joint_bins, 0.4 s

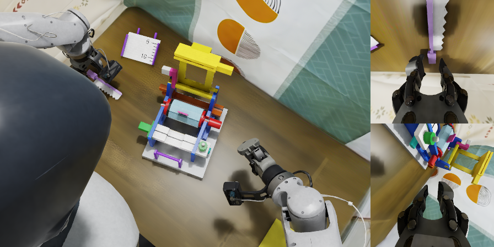R joints -34 -15 17 -104 -129 -6 -29, 421 -192 174, 38 75 -54, 18 51 84, 24. L joints 9 -36 18 -79 55 -47 -32, 408 372 29, 1 2 -100, -100 3 -1, 34. Camera 113 -203 1105, 28 19 -94, 55 -83 0

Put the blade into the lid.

128 128 128 128 128 128 128 49 131 124 131 134 132 132 135 73
